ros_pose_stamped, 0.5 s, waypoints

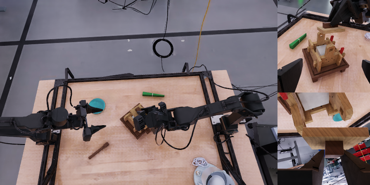R 68 -21 191, 54 60 -59, -53 79 32, 19. L 37 159 213, 18 -91 -37, -96 -24 11, 78. Camera -231 -5 996, 44 -1 -90, -6 -100 -1
right_pose: {position: {x: 0.0680, y: -0.0213, z: 0.1914}, orientation: {x: -0.193, y: 0.871, z: 0.265, w: 0.366}}
right_gripper: {position: 0.0189}
left_pose: {position: {x: 0.0374, y: 0.1593, z: 0.2129}, orientation: {x: 0.670, y: -0.485, z: 0.411, w: 0.382}}
left_gripper: {position: 0.0784}

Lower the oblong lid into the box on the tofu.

right_pose: {position: {x: 0.0725, y: -0.0083, z: 0.1739}, orientation: {x: -0.263, y: 0.858, z: 0.203, w: 0.393}}
right_gripper: {position: 0.0060}
left_pose: {position: {x: 0.0417, y: 0.2064, z: 0.1751}, orientation: {x: 0.632, y: -0.539, z: 0.422, w: 0.364}}
left_gripper: {position: 0.0773}
